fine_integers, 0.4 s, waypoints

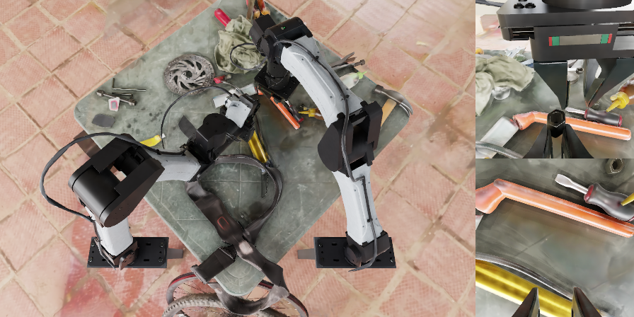R 415 -94 114, 3 -4 -100, -59 -81 1, 24. L 379 -37 129, 76 -63 -18, -64 -77 0, 10. Camera -11 6 828, 32 0 -95, 0 -100 0
41519,-9399,11450,29606,-9715,672,2377,37895,-3683,12938,19991,-7198,16657,1012

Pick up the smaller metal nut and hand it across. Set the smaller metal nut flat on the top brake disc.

44735,-18979,5313,31236,-1080,455,3412,47747,8188,9754,24434,-3257,16471,0
